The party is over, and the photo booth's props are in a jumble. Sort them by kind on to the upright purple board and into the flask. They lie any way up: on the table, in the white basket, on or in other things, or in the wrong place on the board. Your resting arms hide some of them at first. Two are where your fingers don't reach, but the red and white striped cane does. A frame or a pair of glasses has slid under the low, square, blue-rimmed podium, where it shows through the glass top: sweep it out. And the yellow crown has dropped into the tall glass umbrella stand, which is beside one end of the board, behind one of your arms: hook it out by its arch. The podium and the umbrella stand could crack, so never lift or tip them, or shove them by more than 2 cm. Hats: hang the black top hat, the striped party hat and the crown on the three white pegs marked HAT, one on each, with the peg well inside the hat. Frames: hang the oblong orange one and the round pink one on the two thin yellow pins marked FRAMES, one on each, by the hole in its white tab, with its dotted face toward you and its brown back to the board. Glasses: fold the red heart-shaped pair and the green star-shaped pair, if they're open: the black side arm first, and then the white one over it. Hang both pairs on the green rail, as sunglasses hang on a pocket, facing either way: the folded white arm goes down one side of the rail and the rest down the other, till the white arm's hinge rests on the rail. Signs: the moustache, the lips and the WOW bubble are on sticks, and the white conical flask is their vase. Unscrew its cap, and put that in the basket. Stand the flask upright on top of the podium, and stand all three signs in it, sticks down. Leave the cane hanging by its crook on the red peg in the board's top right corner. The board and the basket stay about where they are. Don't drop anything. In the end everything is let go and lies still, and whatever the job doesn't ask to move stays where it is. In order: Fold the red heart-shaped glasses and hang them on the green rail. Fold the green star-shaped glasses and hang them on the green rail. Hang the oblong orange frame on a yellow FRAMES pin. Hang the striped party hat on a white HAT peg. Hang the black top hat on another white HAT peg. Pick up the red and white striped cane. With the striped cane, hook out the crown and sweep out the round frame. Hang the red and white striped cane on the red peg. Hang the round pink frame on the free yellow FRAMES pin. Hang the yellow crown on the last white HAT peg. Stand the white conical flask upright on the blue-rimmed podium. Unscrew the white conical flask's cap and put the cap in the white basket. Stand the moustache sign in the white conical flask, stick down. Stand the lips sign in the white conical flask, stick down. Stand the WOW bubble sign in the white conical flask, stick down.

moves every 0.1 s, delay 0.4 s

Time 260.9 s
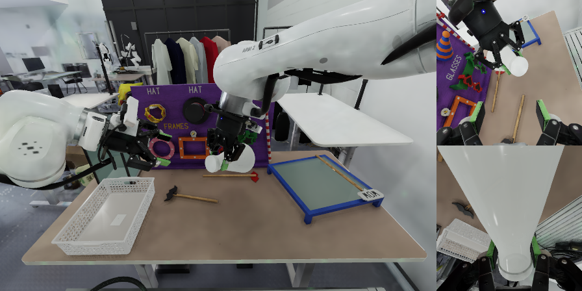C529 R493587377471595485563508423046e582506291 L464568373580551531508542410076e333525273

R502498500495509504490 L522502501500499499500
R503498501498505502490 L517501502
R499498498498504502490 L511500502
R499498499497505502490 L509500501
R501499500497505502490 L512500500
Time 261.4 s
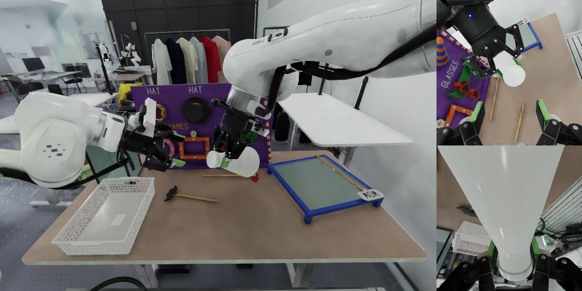C529 R496585379462591482547503412046e583505290 L476570373580551532509542410076e339520280

R501499500498504502490 L512500501
R500499499498503501490 L508499501
R501499500499503501490 L508499501
R501498500498503501490 L508500500
R500499499498503502490 L509500501
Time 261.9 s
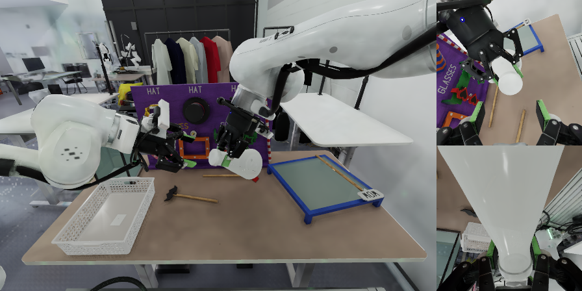C529 R496584379458589482540500408046e584505290 L481571374580550532509543410076e344517285

L506500501
L503499501
hold
hold
hold
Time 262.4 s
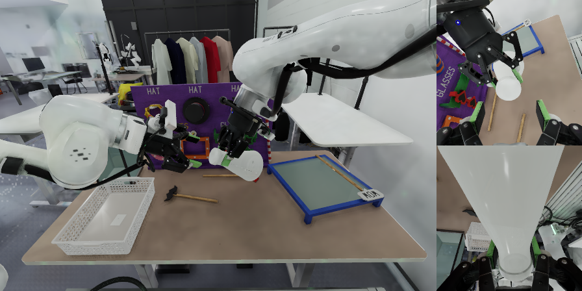C529 R496584379455587481535498406046e585505289 L484571374580550532509543410076e347516288

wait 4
L508505504503502501500
L515511507505503502500
L513510507503502501500
L511507506502501500500
L507505506
L507506504
L508504503
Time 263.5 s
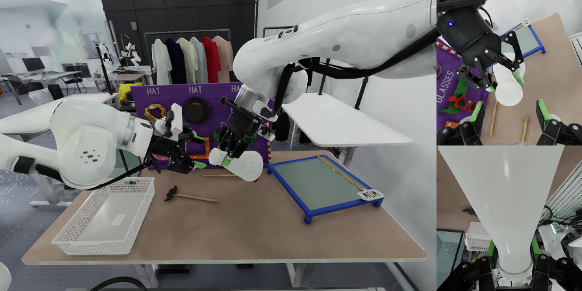C529 R496584379455587481535498406046e585505289 L489574376581550532506546412076e349516293

L506504504
L507504504
L504503502
L503503502
L504503503
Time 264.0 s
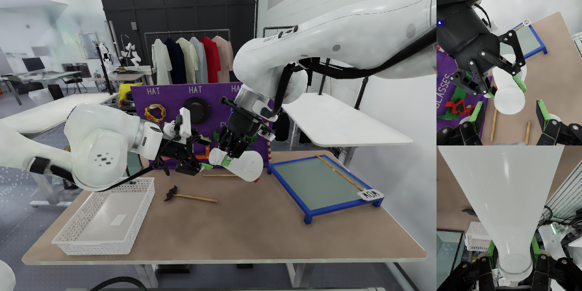C529 R496584379455587481535498406046e585505289 L492576377581549532506547412076e353516298

L506504503
L506503503
L502502502
L500501502
hold
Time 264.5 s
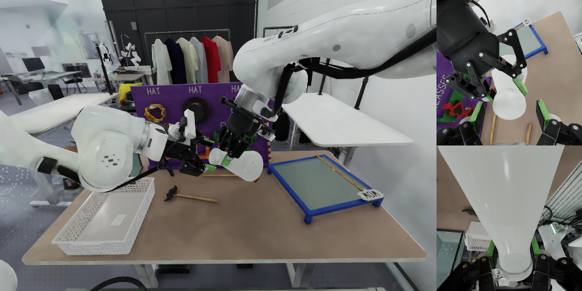C529 R496584379455587481535498406046e585505289 L494578378581549531506547412076e355516301

hold
L500500500501500501460
L500500500501500501460
L500500500500500501460
L500500501500500500460
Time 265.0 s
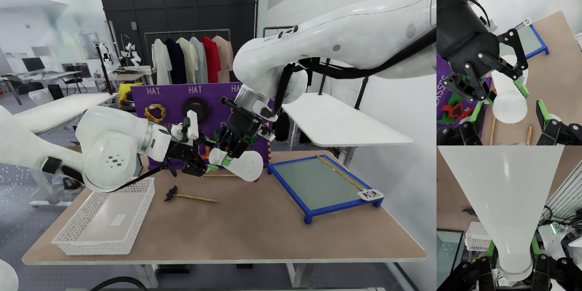C529 R496584379455587481535498406046e585505289 L495578379581549532506547412076e356515302

L500500500500500500460
L500500500500500500460
L500500500500500500460
L500500500500500500460
hold
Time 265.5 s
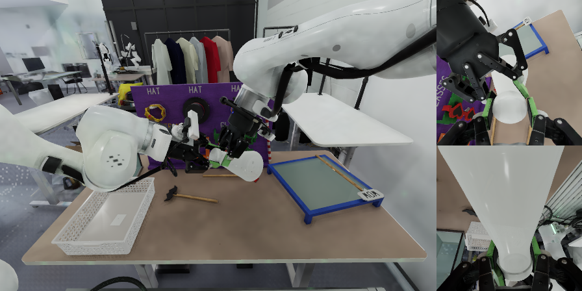C529 R496584379455587481535498406046e585505289 L495578379581550532505547412051e357515302

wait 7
L499500501488493496490
L499500501477486491490
L499500501473484490490
L500500502473484490490
L500499502474484490490
L499500502474483490490
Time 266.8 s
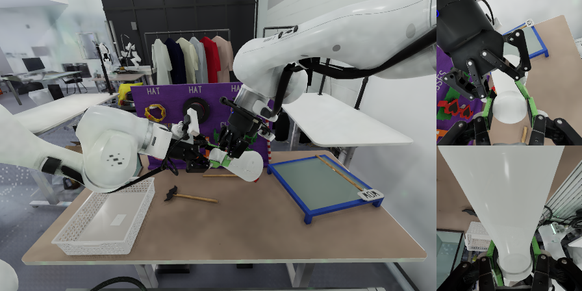C529 R496584379455587481535498407046e585505289 L495578379581550532517531407051e357515301

L499500502473483491490
L499500502473484491490
L499500502474484491490
L499500502474483490490
L499500502474483490490
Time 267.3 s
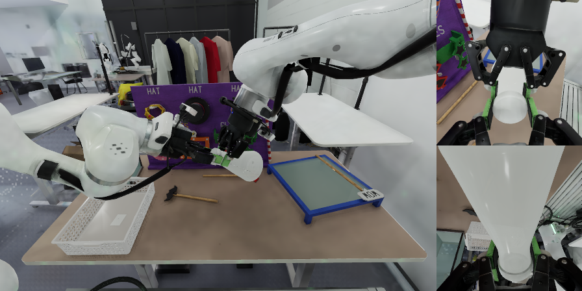C529 R496584379455587482535499407046e585505289 L495578379581549531547477415051e358514301

L499501503474483491490
L498501502474483491490
L498501502473483491490
L498501502473484490490
L498501502474484490490
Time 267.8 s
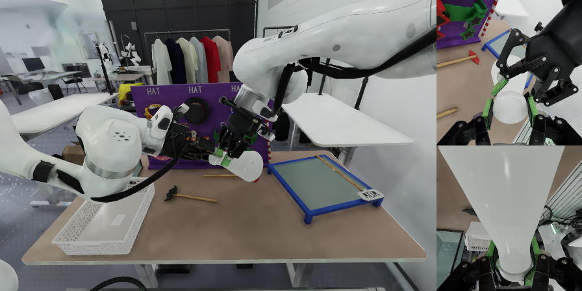C529 R496584379455587481535498406046e585505289 L495578379581549531559433455051e359513300

R499499499 L499502502474483491490
R498498499 L499502502473483491490
R498498499 L499502502473483491490
R498498499 L499502502474484491490
R498499499 L499503501474484491490
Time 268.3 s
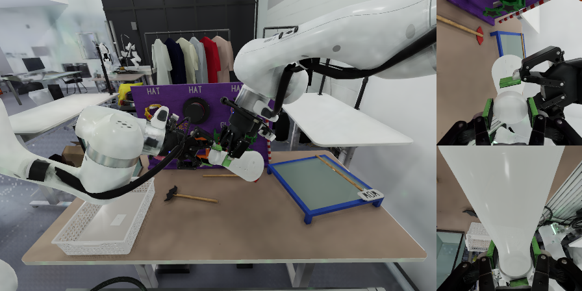C529 R497584379455587481535498406046e585505289 L494578379581549531548413512051e361511297

R498499499 L499503501473483491490
R498499499 L499503501473483491490
R498499499 L500503501473483491490
L500503501473484491490
L500503501474484491490
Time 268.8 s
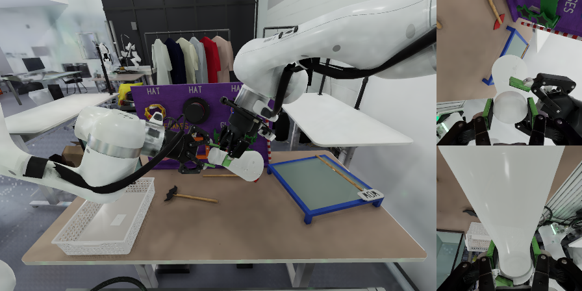C529 R496584379455587482535498407046e585505289 L494578379581549531520426565051e365509293

L500503501473484491490
L500503501473483491490
L499503501485490496490
R503501502 L499502501497497500490
R503501502 L496500500
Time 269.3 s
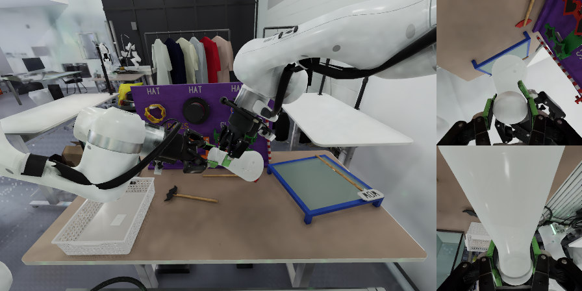C529 R496584379455587481536498407046e585505289 L494579379581549531484467593051e368507290

R503501502 L493499499
R502501501 L491497498
L490498498
L493500499
L499500498
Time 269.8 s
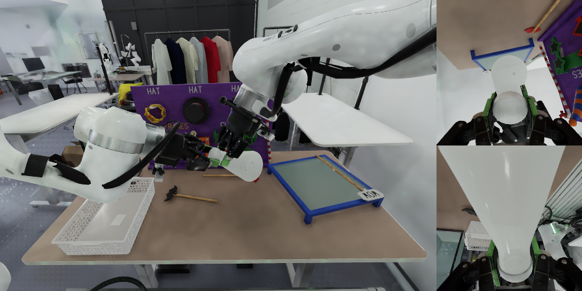C529 R496584379455587481535498406046e585505289 L493578378581550532475480595051e369506288

L502499498
hold
hold
hold
L489495496
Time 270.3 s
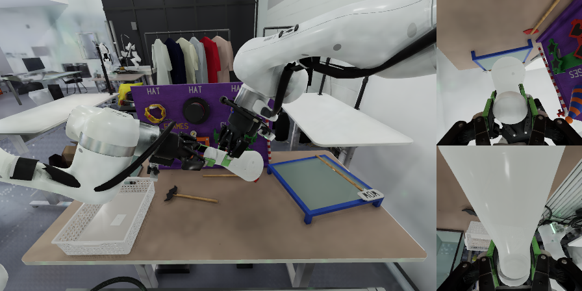C529 R496584379455587481536498407046e585505289 L491578378581550532475480595051e366506285

L477491492
R512495504499501505490 L470504493
R524490507498503510490 L473522498
R530488507498503511490 L483528502499501501490
R528489504498503511490 L481520501499501506490e504497488
R524489505498503512490 L472517500498502510490
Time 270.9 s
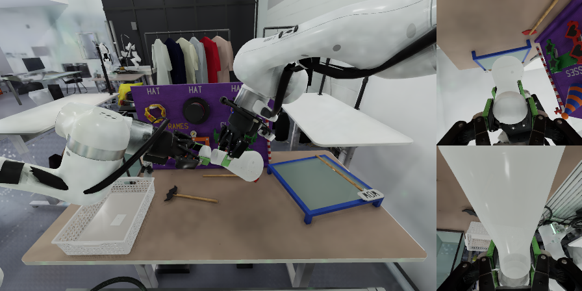C529 R497584380454587481535499406046e586504288 L483576376580550532474480595051e362507281

R525492506498502511490 L473518498496502510490
R527492505497502511490 L474514498496502510490
R524491505497503512490 L473513498497502512490
R524493506498503511490 L473514498496501512490
R526494506498503511490 L473512498496502511490
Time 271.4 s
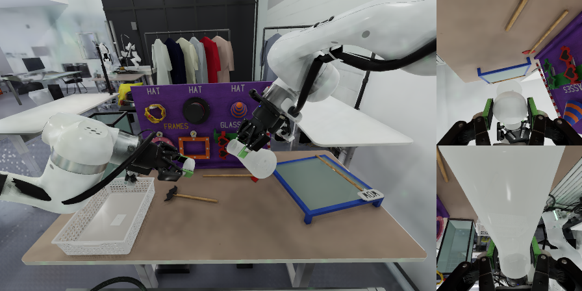C529 R513578385436575482529502404046e591503285 L470589377575560528479481596051e361507275

R524495506498503512490 L472514498496502513490
R524497506498502511490 L473513499496501512490
R526498506498502511490 L474511499497502511490
R524498507498503512490 L473513498496502512490
R524499507499503511490 L472513500496501512490
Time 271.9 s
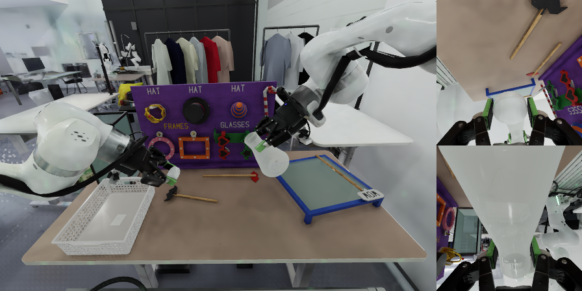C529 R525575388422560483523502403046e594503286 L456596376562576522486484598051e366505265

R527501507498503511490 L474510500497502512490
R524501508498503512490 L472514499496502513490
R524502507498502511490 L473513499496501511490
R527505507498502511490 L474511500497502511490
R525504509498503512490 L472513498497502512490
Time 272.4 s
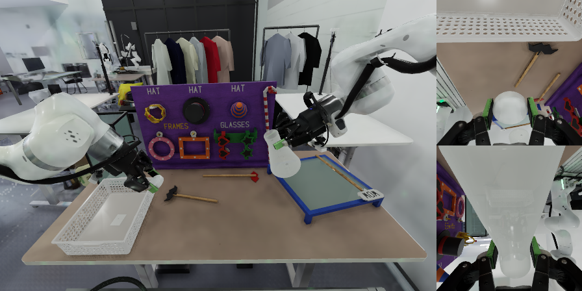C529 R539576392412544485517502402046e597504290 L443602375546588515492487599051e372504262

R524504508499503511490 L473513500497501512490
R527507507499503511490 L475511500497502511490
R522506508498503510490 L475511499496502511490
R524507508498503511490 L473511500496501511490
R515504504500501507490 L486505501498501506490
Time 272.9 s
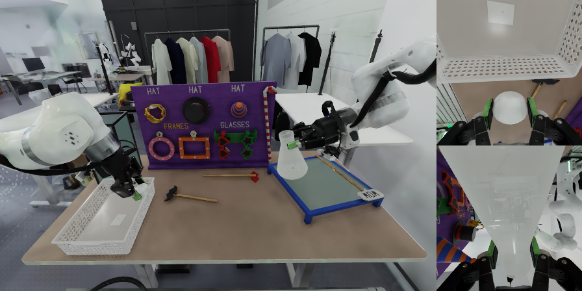C529 R553579396404525489511501401046e600507299 L427609375526596508496492600051e377503263

R509501504500501505490 L491504500499501505490
R508500504500501504490 L489505499499501505490
R513503504499502506490 L487506500498500506490
R512503504499501505490 L491504500499500504490
R507500503500501504490 L493503500499501504490
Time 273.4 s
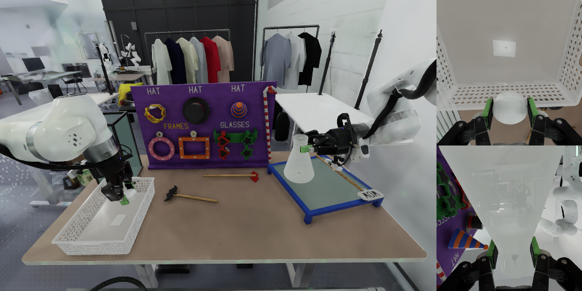C529 R562582399401512492508500400046e604512308 L418614374512599503500497600051e380502266

R505499503500500503490 L493503499499501503490e507499501
R507501502500501504490 L493503500499500503490
R508502503500501504490 L494503501499500503490
R507501503500501503490 L494503500499501503490
R504498502 L496502500
